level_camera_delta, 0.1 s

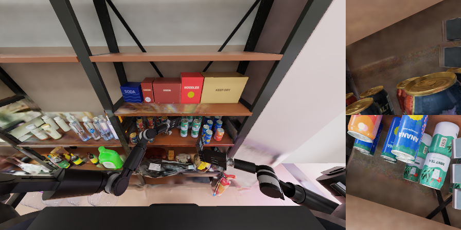R 277 599 441, 46 1 89, 83 37 -43, 73, tips -111 -56 137, -130 -137 140, -105 -157 138, -80 -176 130. L -84 539 679, -78 0 62, 58 -36 73, 57, tips -110 58 137, -126 134 134, -93 144 136, -68 161 128. Base. Camera 720, 0 58 81, 100 1 0

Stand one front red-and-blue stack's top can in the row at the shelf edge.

R500500500500500500499t500500500i500501500m500500500r500500500 L493493488501500500499t500500500i500500500r500500500 B500500500
